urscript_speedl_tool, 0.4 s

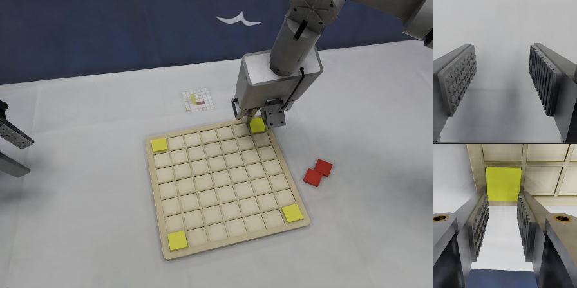R 68 491 416, -7 93 37, -98 2 -22, 23. L -288 431 290, 37 93 5, 19 -2 -98, 42. Camera 519, 0 81 58, 100 1 0

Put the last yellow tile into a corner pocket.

speedl(in_tool([-0.002, 0.003, -0.003, -0.01, -0.01, 0.00]), a=5) # right
rq_move(120) # right
speedl(in_tool([0.000, 0.000, 0.000, 0.00, 0.00, 0.00]), a=5) # left
rq_move(118) # left
